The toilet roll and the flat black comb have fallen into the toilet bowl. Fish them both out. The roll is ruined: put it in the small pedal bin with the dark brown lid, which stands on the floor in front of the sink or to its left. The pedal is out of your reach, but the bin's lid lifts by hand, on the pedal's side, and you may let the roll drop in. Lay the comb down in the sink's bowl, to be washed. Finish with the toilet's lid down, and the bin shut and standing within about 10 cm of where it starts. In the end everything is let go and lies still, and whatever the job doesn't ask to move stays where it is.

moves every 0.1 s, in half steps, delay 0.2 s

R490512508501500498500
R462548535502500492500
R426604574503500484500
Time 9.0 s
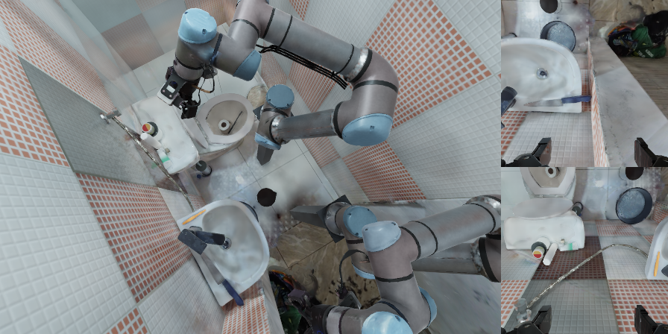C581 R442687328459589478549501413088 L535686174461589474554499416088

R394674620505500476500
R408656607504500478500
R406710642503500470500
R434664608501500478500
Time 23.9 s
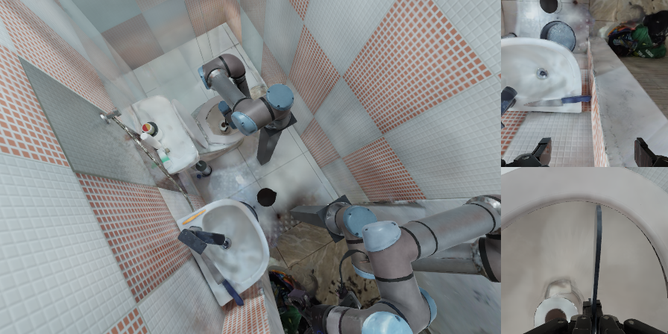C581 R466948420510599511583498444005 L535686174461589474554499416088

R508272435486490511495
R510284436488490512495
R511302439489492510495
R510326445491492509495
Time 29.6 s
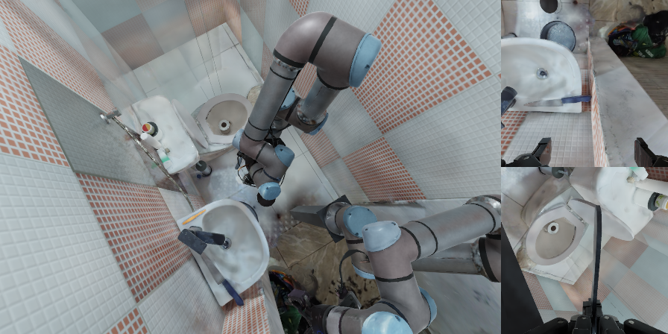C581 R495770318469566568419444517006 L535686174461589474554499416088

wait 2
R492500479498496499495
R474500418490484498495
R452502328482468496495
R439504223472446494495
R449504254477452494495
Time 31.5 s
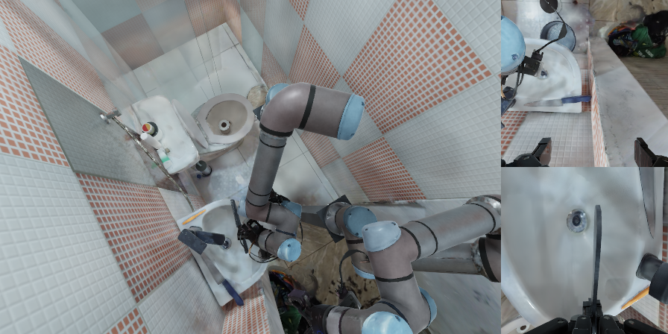C581 R492772225443580515419446477006 L535686174461589474554499416088

R510504465498494499495
R504504482
R502504490
R502504496
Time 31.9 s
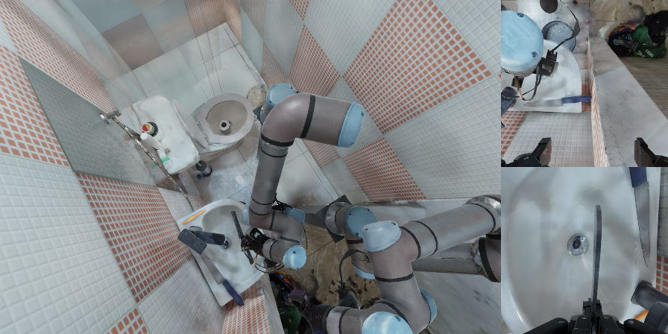C581 R494772215442581509421446473006 L535686174461589474554499416088

hold
hold
hold
hold
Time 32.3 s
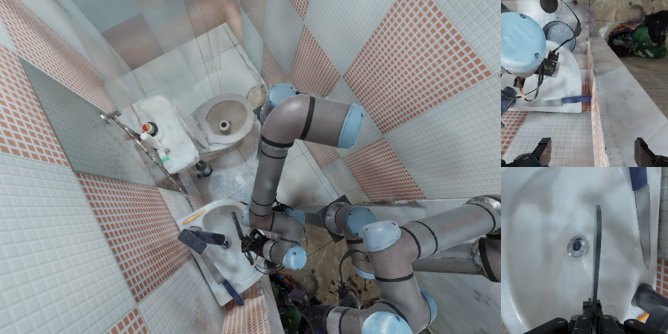C581 R494772214442581508421446472006 L535686174461589474554499416088

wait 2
R479530484
R434602452504500502495
R388676428507500503495
R398660435507500503495
R400662445507500503495
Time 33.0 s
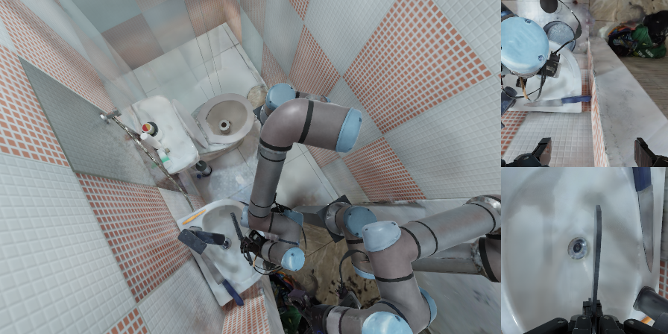C581 R492777212442581509421446472006 L535686174461589474554499416088

R430612465
R454572481
R474540490
R485520495
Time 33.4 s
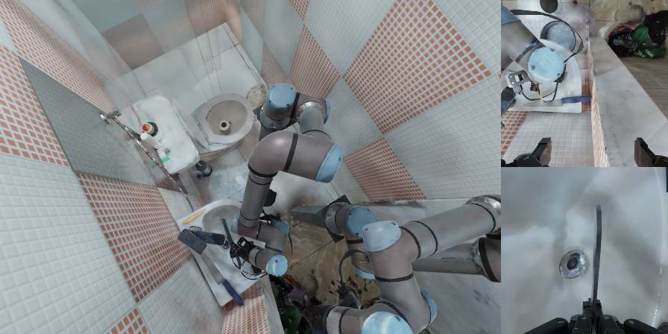C581 R481796205441580511421446470006 L535686174461589474554499416088

R492508498
R494504499
hold
hold
